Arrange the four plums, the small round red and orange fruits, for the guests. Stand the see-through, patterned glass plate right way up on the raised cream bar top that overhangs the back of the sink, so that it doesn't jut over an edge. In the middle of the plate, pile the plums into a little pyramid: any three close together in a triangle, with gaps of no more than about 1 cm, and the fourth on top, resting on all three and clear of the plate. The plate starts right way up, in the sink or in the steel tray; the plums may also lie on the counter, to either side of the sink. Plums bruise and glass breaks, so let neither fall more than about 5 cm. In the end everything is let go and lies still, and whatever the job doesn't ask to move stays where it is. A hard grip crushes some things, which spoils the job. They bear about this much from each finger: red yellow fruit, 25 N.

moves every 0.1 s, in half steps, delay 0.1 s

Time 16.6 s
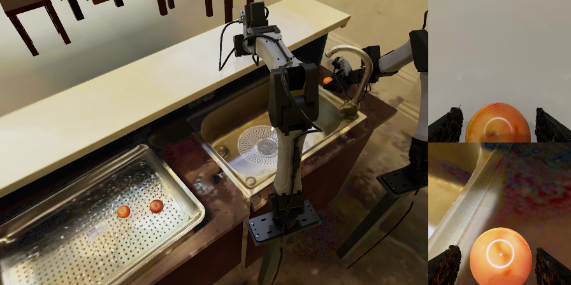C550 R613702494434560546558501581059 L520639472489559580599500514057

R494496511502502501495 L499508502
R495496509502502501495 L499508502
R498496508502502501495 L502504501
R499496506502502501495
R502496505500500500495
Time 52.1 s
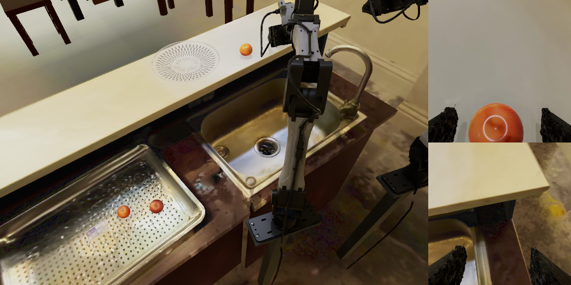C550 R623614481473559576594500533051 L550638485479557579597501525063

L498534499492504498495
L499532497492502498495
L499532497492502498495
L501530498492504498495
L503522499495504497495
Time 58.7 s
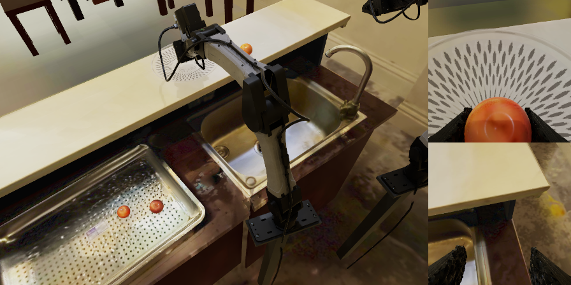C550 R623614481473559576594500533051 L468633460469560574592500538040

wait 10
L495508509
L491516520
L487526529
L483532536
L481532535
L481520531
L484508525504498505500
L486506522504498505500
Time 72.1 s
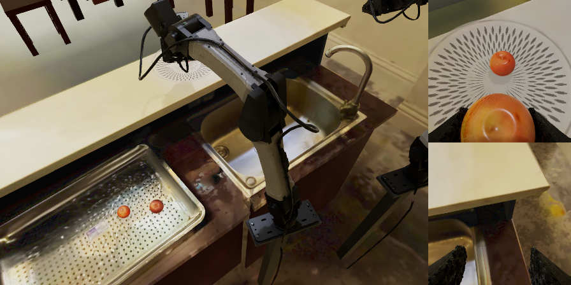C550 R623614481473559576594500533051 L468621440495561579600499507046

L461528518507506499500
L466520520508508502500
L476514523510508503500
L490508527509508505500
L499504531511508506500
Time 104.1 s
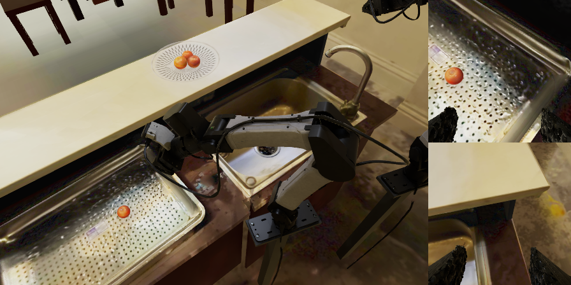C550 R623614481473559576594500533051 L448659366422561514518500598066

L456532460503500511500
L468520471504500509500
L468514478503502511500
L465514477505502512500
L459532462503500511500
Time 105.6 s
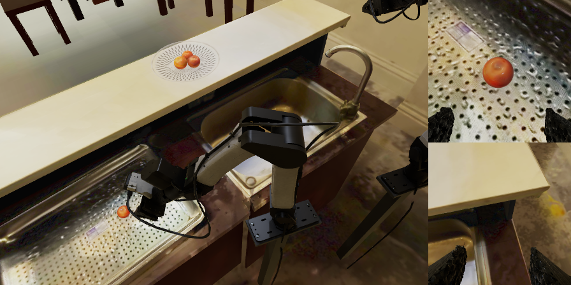C550 R623614481473559576594500533051 L432687345423564506508501600070

L468484505504504514500
L469484506504504514500
L469484506505504512500
L467482507502504513500
L467480507502504513500
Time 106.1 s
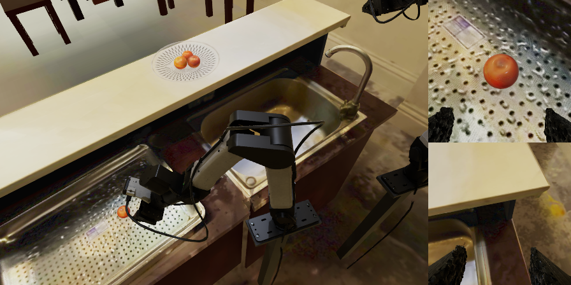C550 R623614481473559576594500533051 L431692344423564506508501600070

L468472508504504514500
L470468509504502514500
L473464508504502514500
L475466509504502514500
L475468509504502514500
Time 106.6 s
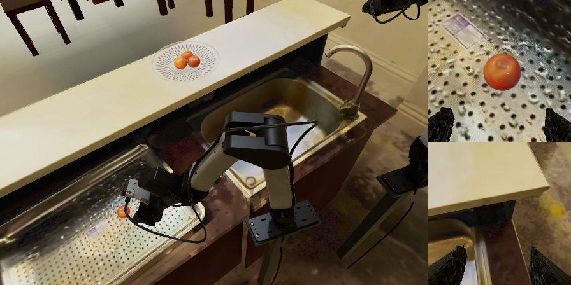C550 R623614481473559576594500533051 L430693344423564506509501600070

L476468510504502514500
L479472509503502511500
L487482507503502506500
L494490506
L500498504
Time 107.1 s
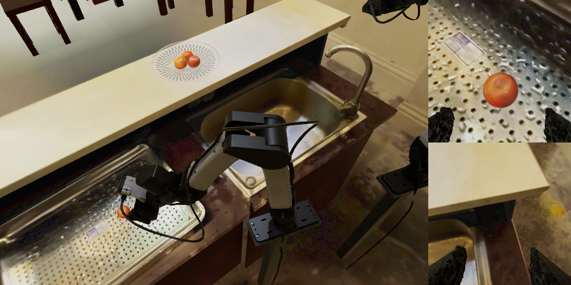C550 R623614481473559576594500533051 L427689344420560507509501600070

hold
hold
hold
L487510500
L470520502499500502500
L460532503
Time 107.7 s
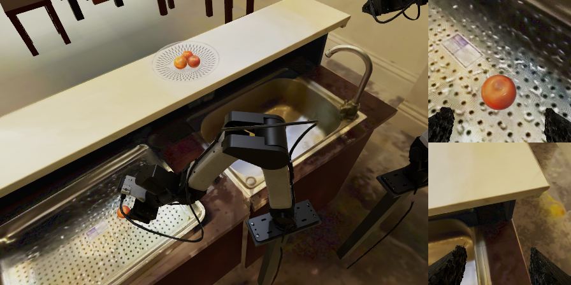C550 R623614481473559576594500533051 L425690345420559508510500600070

L460538503
L463536501
L463530501
L470524500499500502495
L477520501500500500495
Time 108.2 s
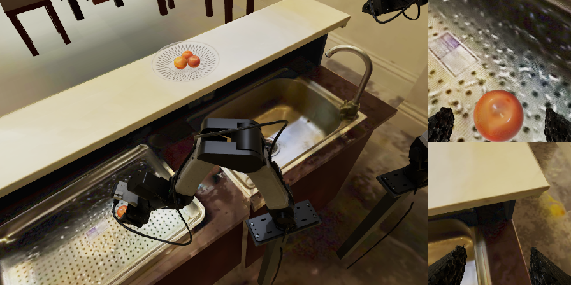C550 R623614481473559576594500533051 L418697345420560508510500600069

L486514501500500500495
L491512500500500500495
L497510501500500500495
L500510500500500500495
L500508500500500500495
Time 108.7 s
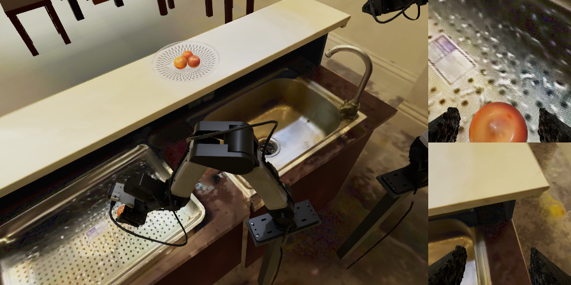C550 R623614481473559576594500533051 L416699346420559508510500600060

L500508500498500499495
L503508499499500497495
L503510499499500497495
L501508498499500497495
L503508499499500497495
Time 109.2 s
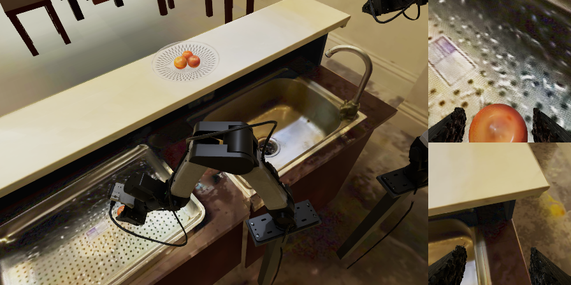C550 R623614481473559576594500533051 L415700346420559508510500600050

L501504498498500499495
L500500500500500500495
L500500500500500500495
L500500500500500500495
L500500500500500500495
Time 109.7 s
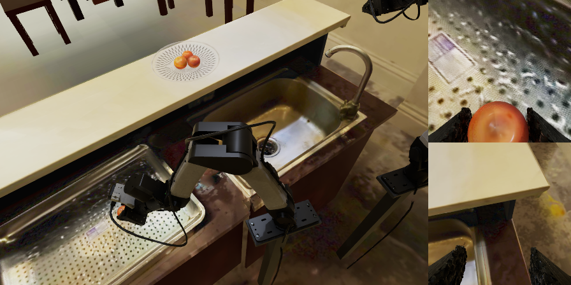C550 R623614481473559576594500533051 L415700346420559508510500600042

L500500500500500500495
L500500500500500500495
L500500500500500500495
hold
L505484498499500497508
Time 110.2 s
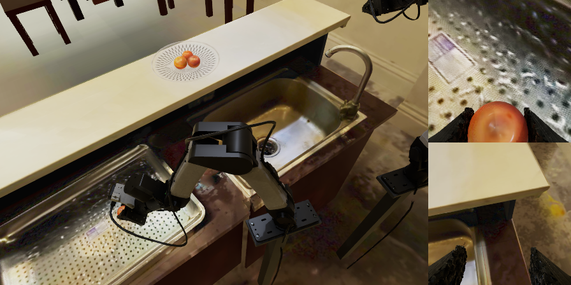C550 R623614481473559576594500533051 L415700346420559508510500600039

L510468499499500493500
L525438509500506491500
L541408517499512490500
L555378541499526493500
L566374558499536493500
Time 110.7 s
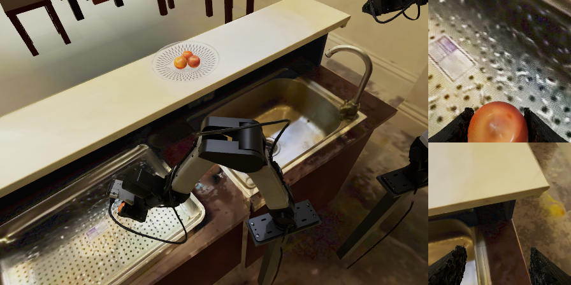C550 R623614481473559576594500533051 L418693346422562509512500599039

L577384576499546490500
L583396586497550489500
L588400589497552489500
L591402588497552489500
L592400586499552490500
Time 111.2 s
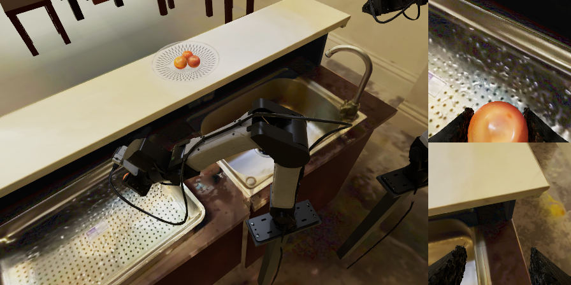C550 R623614481473559576594500533051 L428669360427562529536499593039

L595400585499554490500
L599402585499554493500
L603404587499554493500
L605408588499554493500
L605406588499554493500
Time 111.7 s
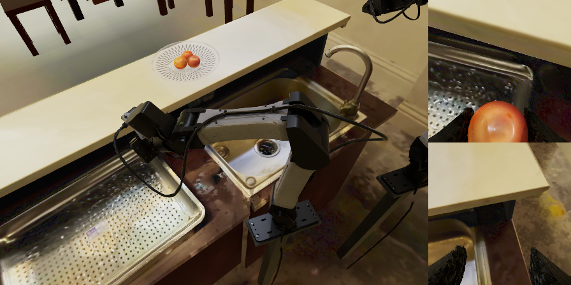C550 R623614481473559576594500533051 L440649377440563550563499578039

L605408588498554495500
L606412589500554496500
L605420591500554496500
L601430591499554493500
L589450584498548492500
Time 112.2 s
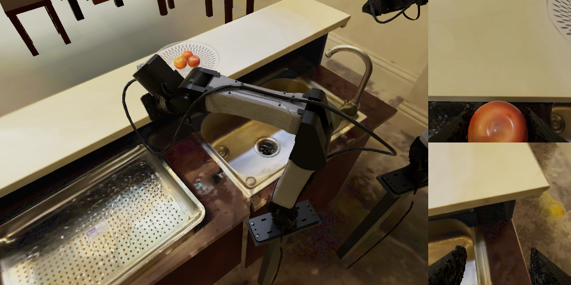C550 R623614481473559576594500533051 L454627396457560568584500554039

L575468575496542491500
L571478566496536491500
L554488543498526492500
L552488546499526493500
L550488554498526495500
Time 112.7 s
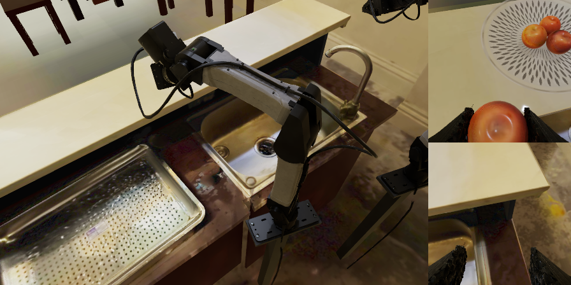C550 R623614481473559576594500533051 L463618412474559576594500533039

L553484574499530497500
L548490553499524497500
L540506551500520496500
L532516554500518496500
L528520565499518497500
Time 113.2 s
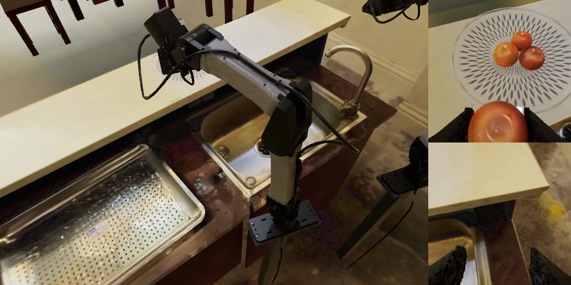C550 R623614481473559576594500533051 L468617424483559579598500521039

L524514561501516498500
L514508546504510502500
L507504533505504503500
L503504529505502503500
L502512526
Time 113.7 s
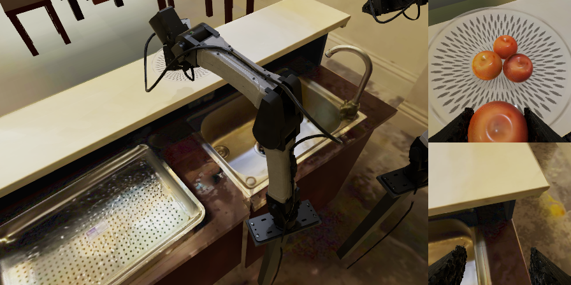C550 R623614481473559576594500533051 L471621434490560580599499513039

L499522522
L501526519
L502528517
L501530514
L501532514496496495500
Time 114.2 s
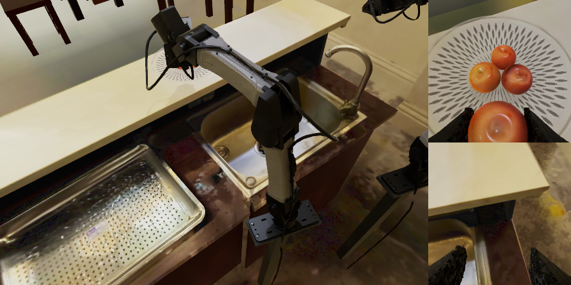C550 R623614481473559576594500533051 L471622438490558581599500512039

L500530509496496495500
L501524507496496495500
L501522503
L502520501
L502518501
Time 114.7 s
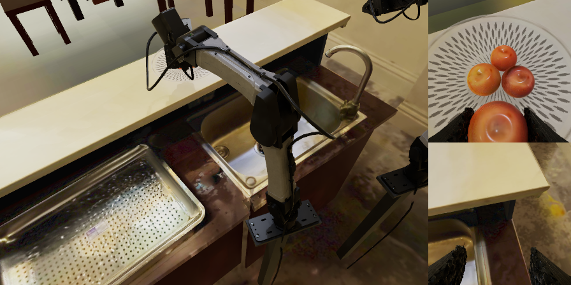C550 R623614481473559576594500533051 L470624439490558581599500512039

L502518501
L503516499
L503510499
hold
hold
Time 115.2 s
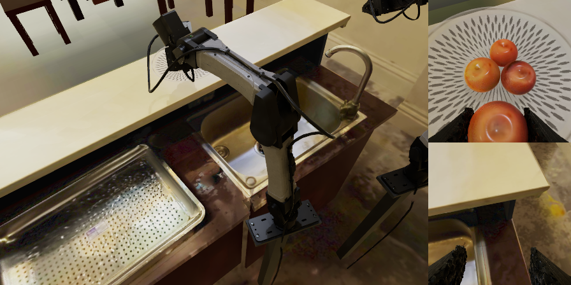C550 R623614481473559576594500533051 L471626439490560580599498513039

L500496500
L503496499
hold
hold
L501496498
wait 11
L498496521
L495496543
L493494564500498500500
L490500577
L488508573495496497500
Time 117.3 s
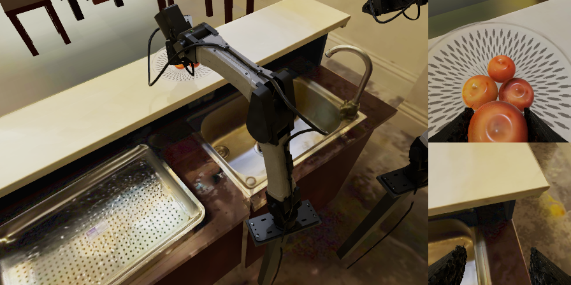C550 R623614481473559576594500533051 L471623447490557581599501512039

L486510563493496496500
L489512546494496494500
L492524532494496494500
L495534522494496494500
L494540519494496494500
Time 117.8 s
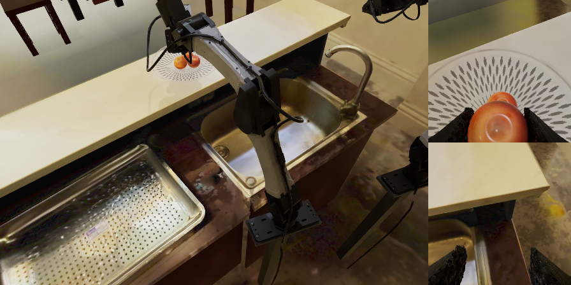C550 R623614481473559576594500533051 L469622457489556582599501512039

L493542521493498496500
L491542520495498497500
L491546520495498497500
L491544520495498497500
L492540519
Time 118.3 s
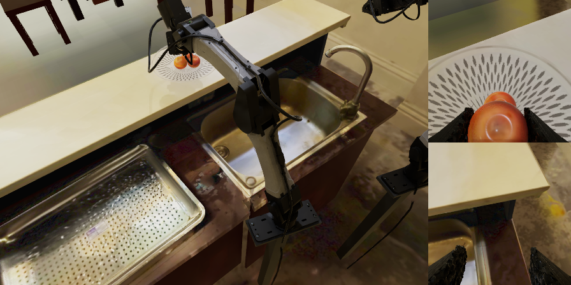C550 R623614481473559576594500533051 L469625458490558581599500512039

L492536519
L490540518
L491540516496498495500
L492536514
L492532514
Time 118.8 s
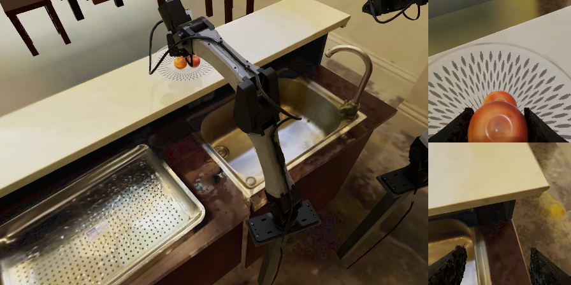C550 R623614481473559576594500533051 L469627459490558581599500512039

L493532512
L493528512
L493528512
L493528512
L494526511
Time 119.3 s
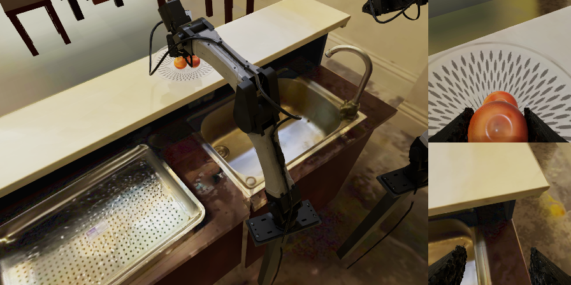C550 R623614481473559576594500533051 L469628459490558581599500513039

L496522507
L498512504
hold
hold
hold
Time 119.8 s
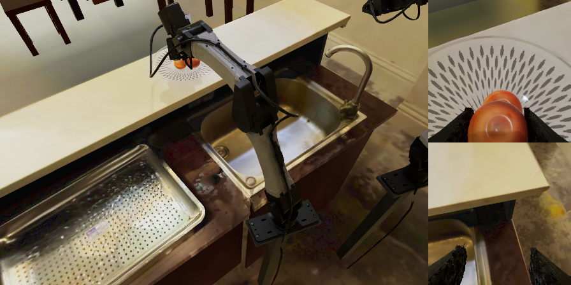C550 R623614481473559576594500533051 L468631460490560580599499513039

L500498500500500500514
L500498500500500500511
L500498500500500500505
hold
hold
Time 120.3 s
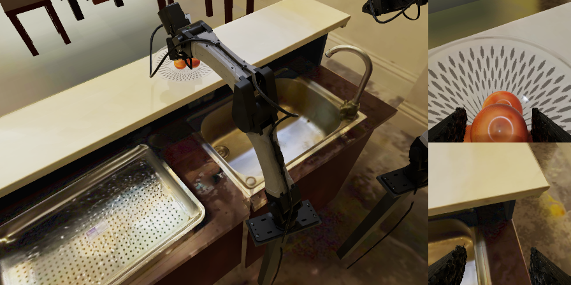C550 R623614481473559576594500533051 L468631460490559580599499513050

hold
L503486495
L506474489496500498500
L507452470498500499500
L511440449
L515452422496502498500
L520448404
L520440395
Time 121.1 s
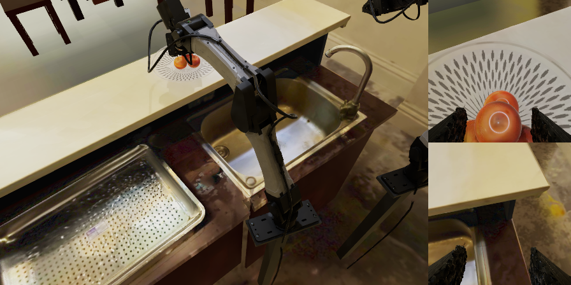C550 R623614481473559576594500533051 L468626455489561579599498515050

L524442418504506502500
L530458432502508501500
L531480439498510499500
L527492437497508496500
L524486438498508499500
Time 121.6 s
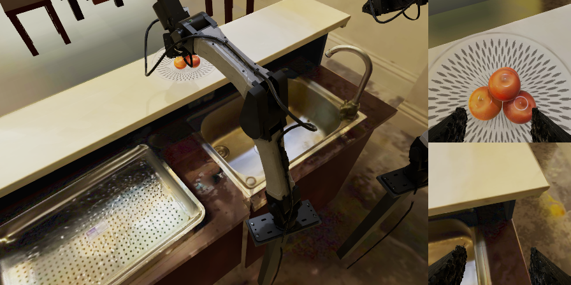C550 R623614481473559576594500533051 L469621445488560579599499516050

L525478445502508501500
L527472453504508502500
L528476456504508502500
L525476459504508502500
L522476460504508502500
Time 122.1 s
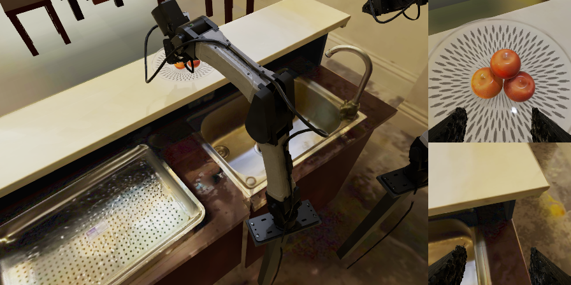C550 R623614481473559576594500533051 L470621439488561578599498517050

L521474461504508502500
L521476466504508502500
L522478471504508502500
L522480476503508499500
L522480476503508499500
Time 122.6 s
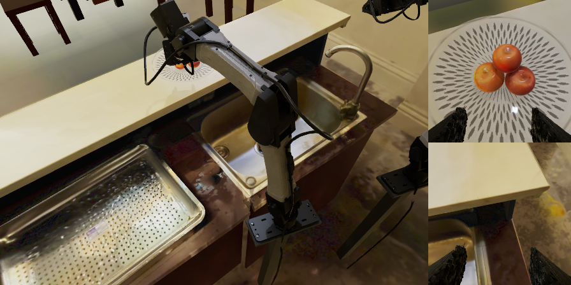C550 R623614481473559576594500533051 L470620437488560579599499516050

L521480477504508502500
L521480477502508501500
L519484478502506501500
L515488485
L508498493
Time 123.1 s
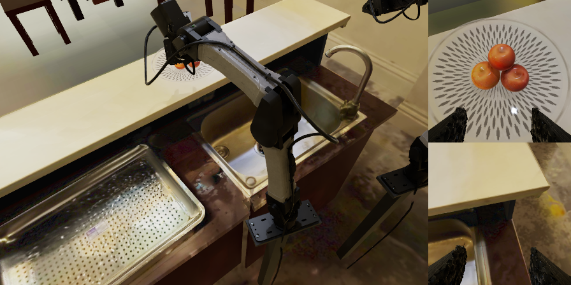C550 R623614481473559576594500533051 L472617435489559580599500514050

L503506499
L499510502
L497508501
L497508501
L496506503
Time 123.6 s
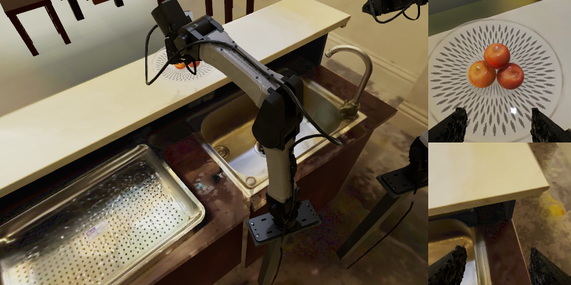C550 R623614481473559576594500533051 L473617434490559580599499513050

L496504503
L496500503
L496500503
L496500503
hold
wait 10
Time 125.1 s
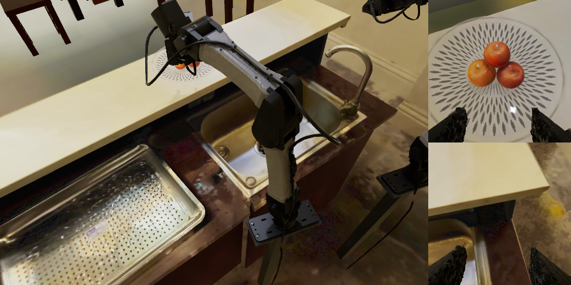C550 R623614481473559576594500533051 L473617434490559580599499513050

hold
hold
hold
hold
hold
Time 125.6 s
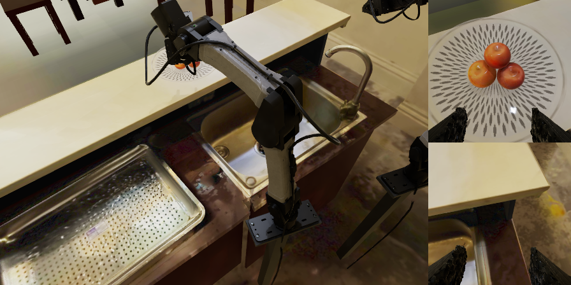C550 R623614481473559576594500533051 L473617434490559580599499513050

hold
hold
hold
hold
hold
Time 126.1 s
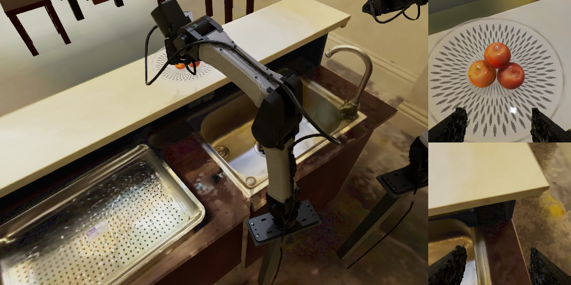C550 R623614481473559576594500533051 L473617434490559580599499513050

done
